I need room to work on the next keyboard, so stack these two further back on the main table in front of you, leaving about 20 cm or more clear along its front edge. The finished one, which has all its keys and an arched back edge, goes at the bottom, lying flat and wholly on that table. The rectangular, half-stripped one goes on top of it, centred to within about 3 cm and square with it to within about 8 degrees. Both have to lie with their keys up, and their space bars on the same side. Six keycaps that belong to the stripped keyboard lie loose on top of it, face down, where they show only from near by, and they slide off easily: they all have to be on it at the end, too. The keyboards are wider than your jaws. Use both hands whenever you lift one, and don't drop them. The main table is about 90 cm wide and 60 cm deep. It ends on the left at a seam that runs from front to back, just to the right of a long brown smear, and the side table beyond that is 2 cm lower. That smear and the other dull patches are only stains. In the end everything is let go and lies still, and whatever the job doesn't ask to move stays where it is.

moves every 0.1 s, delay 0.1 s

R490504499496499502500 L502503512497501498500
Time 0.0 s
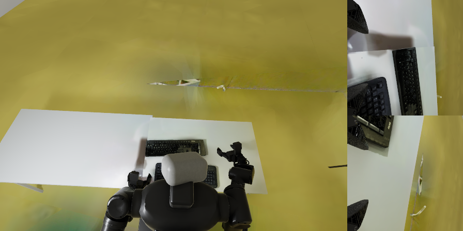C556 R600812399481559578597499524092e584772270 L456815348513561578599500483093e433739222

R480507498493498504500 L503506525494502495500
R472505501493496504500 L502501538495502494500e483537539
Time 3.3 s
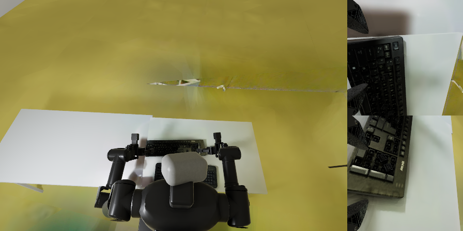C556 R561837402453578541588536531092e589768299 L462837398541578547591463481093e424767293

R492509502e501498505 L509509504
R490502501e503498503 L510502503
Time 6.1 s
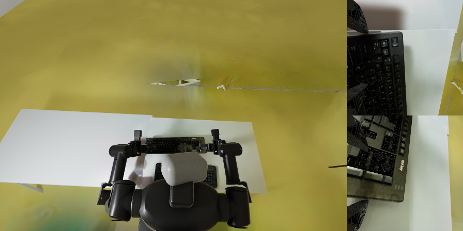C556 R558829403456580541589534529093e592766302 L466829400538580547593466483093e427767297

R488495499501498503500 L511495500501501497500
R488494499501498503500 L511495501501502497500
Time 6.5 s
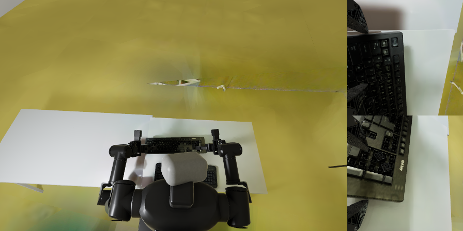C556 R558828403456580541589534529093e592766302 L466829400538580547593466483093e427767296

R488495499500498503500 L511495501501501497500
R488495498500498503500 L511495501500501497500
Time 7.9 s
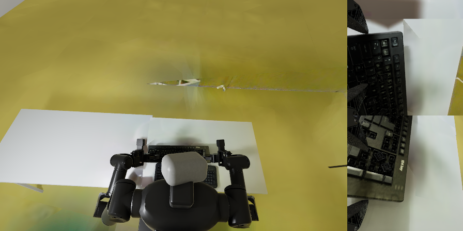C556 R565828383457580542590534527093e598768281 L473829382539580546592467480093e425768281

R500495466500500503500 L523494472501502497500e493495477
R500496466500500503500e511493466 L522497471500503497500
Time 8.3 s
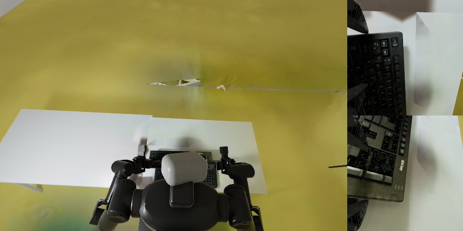C556 R569828371458580543591534525093e601766267 L477829372539580545592466479093e423766271

R500496469500499503500 L523495472500503497500
R499496468500499504500 L522496472500503497500
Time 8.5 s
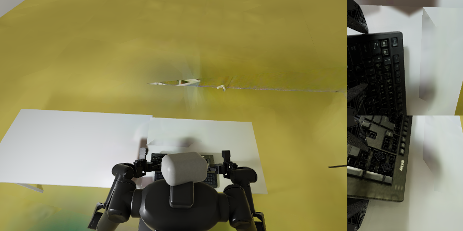C556 R571828364459580543591533525093e602764261 L479829366540580545591466478093e423765267

R500495466501499504500 L523495471500502497500
R496496474500499503500 L520496477499502497500
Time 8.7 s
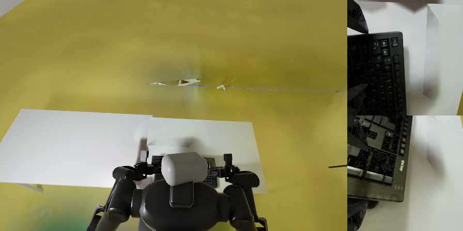C556 R573828358459580544591534524093e603761255 L481829361540580545591467477093e423764263

R495496479499499503500 L518496482500502496500
R495494480500499503500 L519495481501502496500
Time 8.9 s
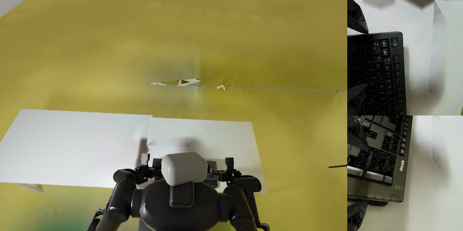C556 R575829354459580544591534524093e603759249 L483829357541580544591466477093e423763259

R495497481500499503500 L518497480500503497500
R492497487500499504500 L516498486499502497500
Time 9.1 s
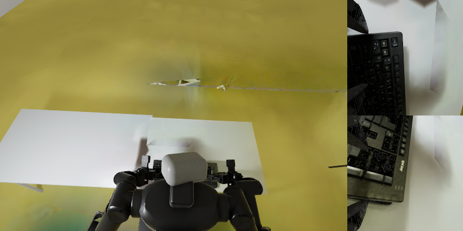C556 R576829350459580544591534523093e603757246 L484829354541580545591467476093e423762256

R490501494501498504500 L514501493500502496500
R489505498501498503500 L512505497500501496500
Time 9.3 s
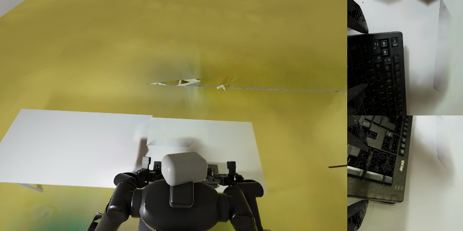C556 R577829348459580544591534523093e603756244 L485830352541580544591467476093e423761255

R489507496500498503500 L510506496499501497500
R490505497500498503500 L509504497500502497500
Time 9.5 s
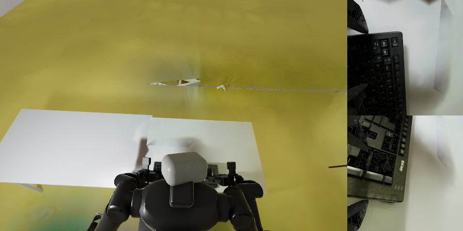C556 R577831348459580545591534523093e603756243 L485831352541580544591466476093e422761255

R495503497500498503500 L506502498500502497500
R498502498500498503500 L500503497500501497500
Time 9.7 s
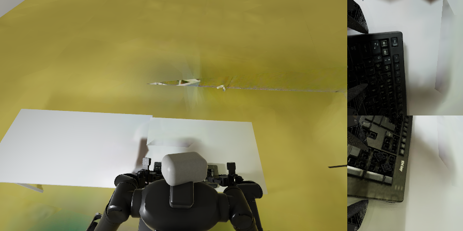C556 R577832348459579544591534523093e604756243 L485833352542580544591466475093e422761255

R504501498 L496501498
R508499499 L490501498
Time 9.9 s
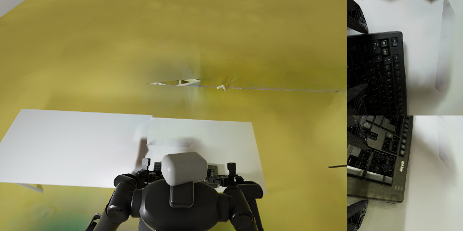C556 R577833347457579544590536525093e604755243 L485833351544578544590464475093e421760255

R511488494 L488490495
R511478489 L489478491
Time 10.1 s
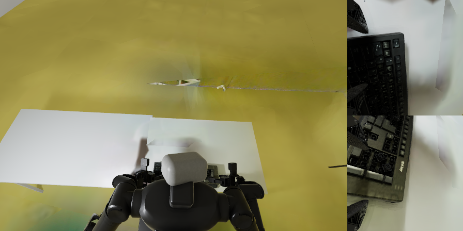C556 R578832347456578544590537525093e605754243 L483832350545578543589463475093e419759254

R506484493 L493484494
R503495498 L495496499
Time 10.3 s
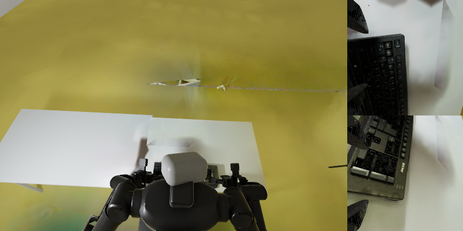C556 R580828345456578544590537525093e606753241 L482828349545578543589463475093e418758252

L498500500
hold
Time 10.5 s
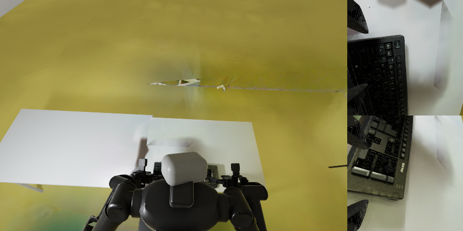C556 R580827345456578544590537525093e606752241 L481827349544578544589463475093e418757251

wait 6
R502501500500499504500 L499502500500502497500
R503502500499498507500 L498503500500504493500
R508507500499497510500 L495506500499506490500
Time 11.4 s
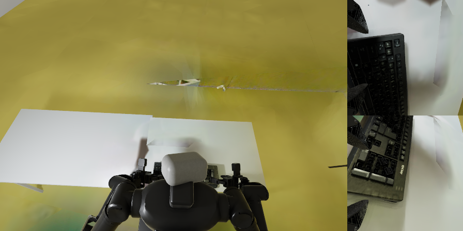C556 R580827344452576543588540526093e607752241 L482827348549576543587460473093e416756252

R507506503500496513500 L494507499499507488500
R509509500498496513500 L492507501500507488500
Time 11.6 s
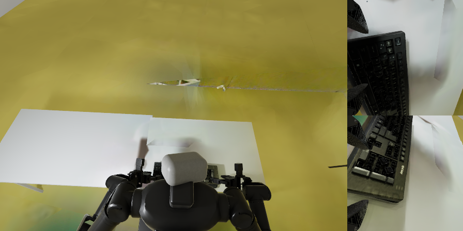C556 R581828345444571542583548529093e610751243 L482828348558572539582451469093e412754254

R507508501499495513500 L493508500500507487500
R502515501500497507500 L498516500500504493500
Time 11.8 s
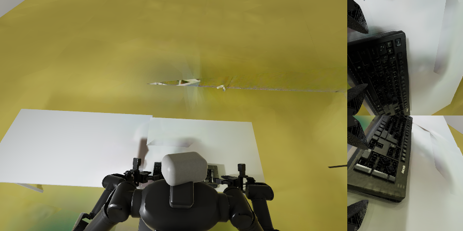C556 R582829345435565539576556532093e613751246 L481829348567565536574444464093e409753256

R497523500 L503524500
R488519499 L513517499
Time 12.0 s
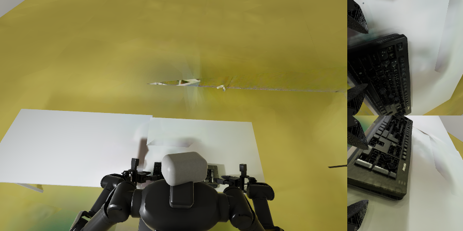C556 R583832345433563538574559533093e614751249 L480833348569564534572442463093e408753258

R486513500 L515511499
R485507501 L515506501
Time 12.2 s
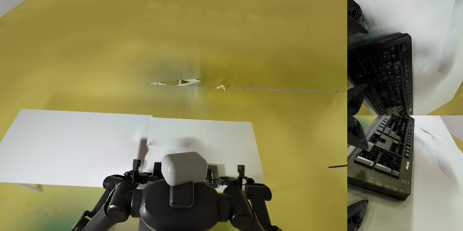C556 R580836345432563538574559533093e613752249 L482836348569564534572441463093e410755258

R486504501 L515503501
R486500501 L514499501
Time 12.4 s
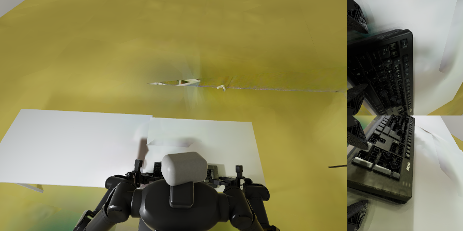C556 R578837345432563538574559533093e612753249 L485837348569563534572441463093e411756259

R487498501 L513498500
R488497501 L513496500
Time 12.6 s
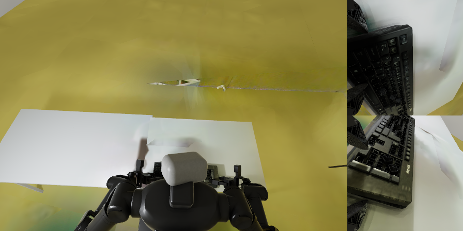C556 R576837345433563538574559533093e611754249 L487837348569564534572441463093e412757259

R487496500 L514495500
R487493500 L513492500
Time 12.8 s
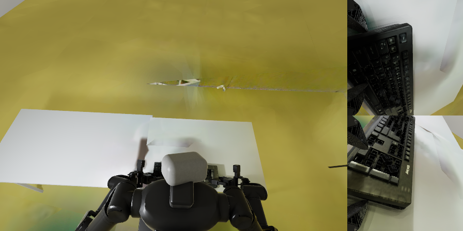C556 R575837345434565538575558532093e610754249 L488838348568565534573443464093e413757259

R488491500 L512489499500501497500
R489486501501499503500 L512484499500501496500
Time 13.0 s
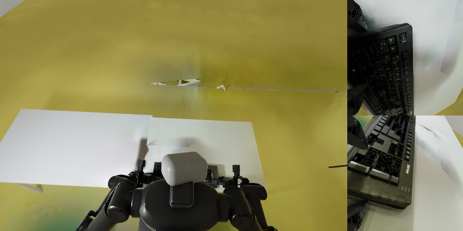C556 R575837345435566538576557532093e610754248 L488838348567566534574444464093e413757259

R489483502501499503500 L512481500501501496500
R488483502501499504500 L511482501501501496500
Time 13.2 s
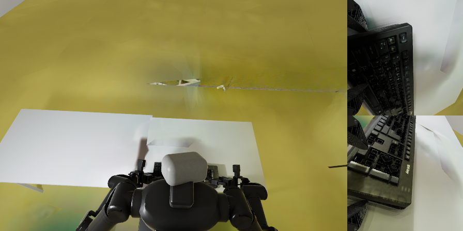C556 R575836345435566538576557531093e610754248 L488836348567566534574444464093e413757259

R488486501501499504500 L512484500500501496500
R488489501501499503500 L512487500500501496500
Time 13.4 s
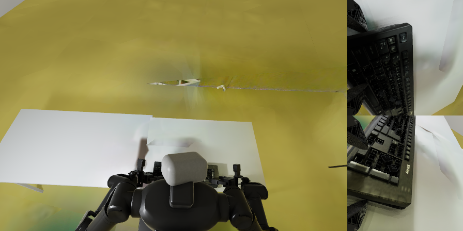C556 R575834345435566538576557531093e610754248 L488835348567566534574444464093e413757258

R489491501501499503500 L512490500501501496500
R488492501501499504500 L511491500501501496500
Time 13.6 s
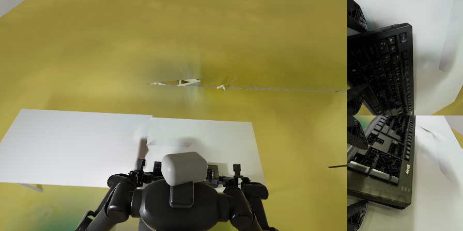C556 R575833345435566538576557531093e610753247 L488834348567566534574443464093e413757258

R488493501501499504500 L511491500501501496500
R488493501501499504500 L512491499501501496500
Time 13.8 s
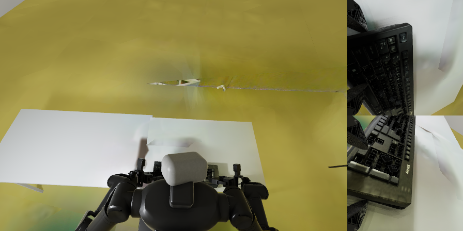C556 R575833345435566538576557531093e610753247 L488834348567566534574443464093e413757258

R489493501501499504500 L512491499501501496500
R489493501501499504500 L512491500501501496500
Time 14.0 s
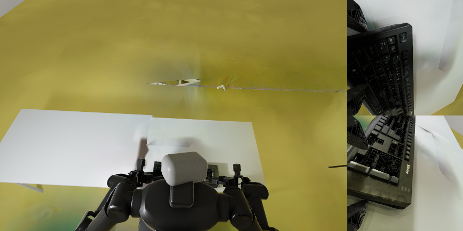C556 R575833345435566538576557531093e610753247 L488834348567566534574443464093e413757258

R488493501501499504500 L512491500501501496500
R488493501501499504500 L512491500501501496500
R489493501501499503500 L512491500501501496500
R489493501501499503500 L512491500501501496500
R489493501502499504500 L512491500501501496500
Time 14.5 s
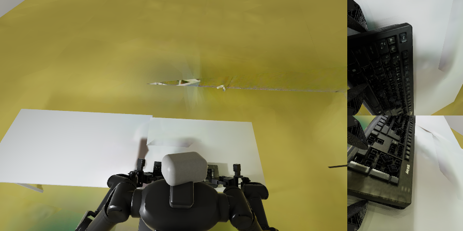C556 R575833345435566538576557531093e610753247 L488834348567566534574444464093e413757258

R489493501501499504500 L512491500501501496500
R489494501501499504500 L512491500501501496500
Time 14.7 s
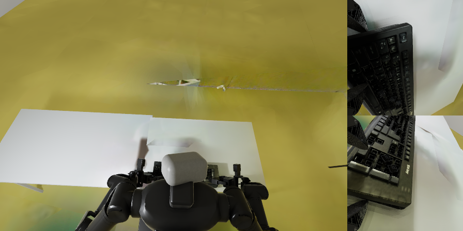C556 R575833345435566538576557531093e610753247 L488834348567566534574444464093e413757258

R489493502501499503500 L512491500500501496500
R489493502501499503500 L512491499500501496500
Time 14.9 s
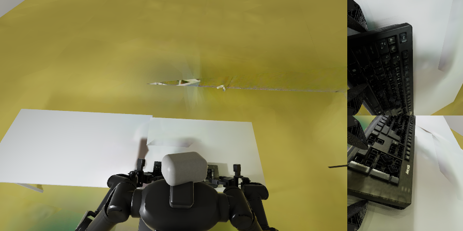C556 R575833344435566538576557531093e610753247 L488834348567566534574444464093e413757258

R489493502501499503500 L512491500501501496500
R488492503502499504500 L512490501501501496500
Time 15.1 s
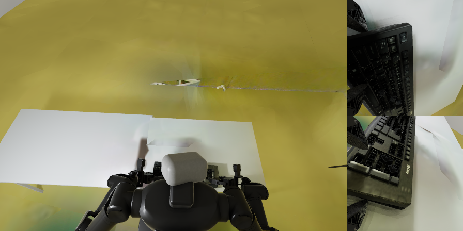C556 R575833344435566538576557531093e610753247 L488834348567566534574443464093e413757258

R488492503502499504500 L512490500501501496500
R489493502501499504500 L512491500501501496500
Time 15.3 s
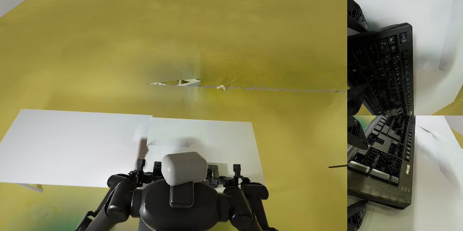C556 R575833345435566538576557531093e610753247 L488834348567566534574443464093e413757258

R489493501501498504500 L512491500501501496500
R488493501501498503500 L512491500501501496500
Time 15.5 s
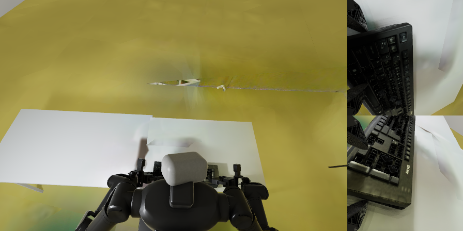C556 R575833345435566538576557531093e610753247 L488834348567566534574443464093e413757258

R488493506501499503500 L511491504501501496500
R487494509501499503500 L510491507501501496500
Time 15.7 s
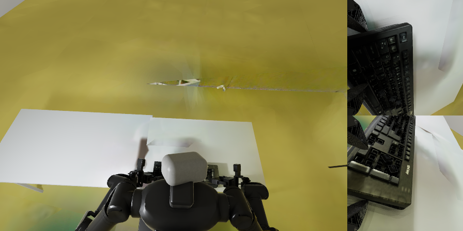C556 R575833345435566538576557531093e611753248 L488834348567566534574444464093e413757258

R485494519501499504500 L508492517500501496500
R483494525501499504500 L506492523500501496500
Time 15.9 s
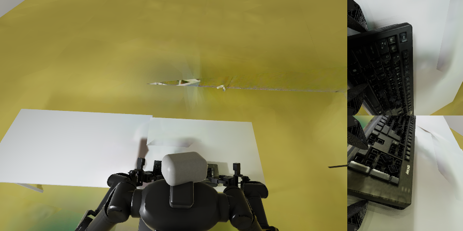C556 R575833347435566538576557531093e611754250 L487834350567566534574444464093e413758260

R482492534502499503500 L505490532501501496500
R481493537502499503500 L504491535501501496500
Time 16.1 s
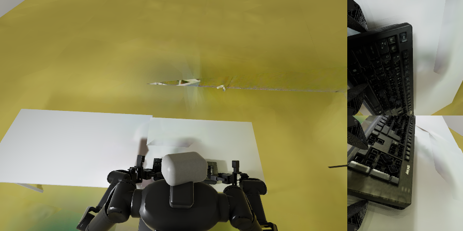C556 R574833352435566538576557531093e610757254 L486834355567566534574443464093e413759265

R483493528502499503500 L506492526501501496500
R483493527501498503500 L507492525501501496500
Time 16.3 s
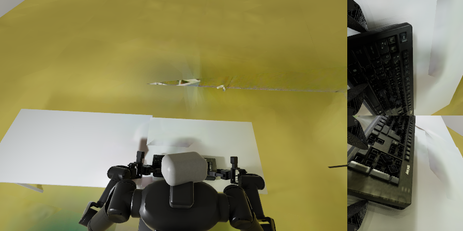C556 R572833359435566538576557531093e610759260 L485833362567566534574444464093e414761270

R483495532501499503500 L506493529500501496500
R483492534502499503500 L506490532501501496500
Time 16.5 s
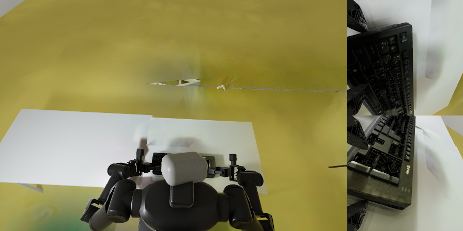C556 R571833364435566538576557531093e610760265 L484834367567566534574443464093e414762275

R483493533501499503500 L506490532501501496500
R482495536501498503500 L505493533501501497500
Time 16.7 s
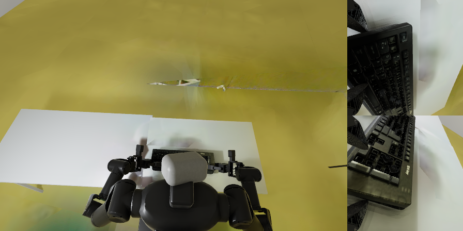C556 R570833370435566538576557531093e609762271 L483833373567566534574443464093e415763280

R482493534502498503500 L505492532501501497500
R482492534502499503500 L505492532501501496500
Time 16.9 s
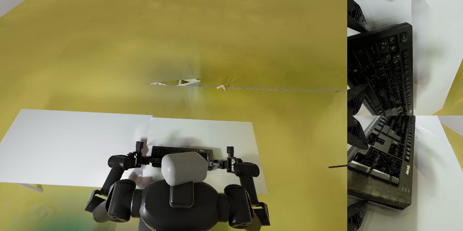C556 R569833377435566538576557531093e608763277 L482834380567566534574443464093e415763286

R481493535501499503500 L504493534501501496500
R483492527501498503500 L506492526501501497500
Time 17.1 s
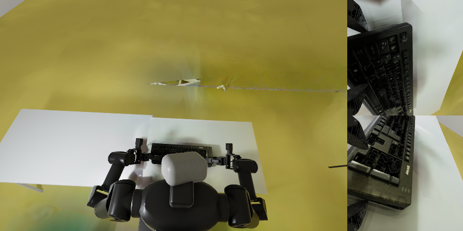C556 R568833383435565538576558531093e607763283 L480834386567566534574443464093e416763292

R484493524502498502500 L507492523501501497500
R484496525 L507495523500502497500
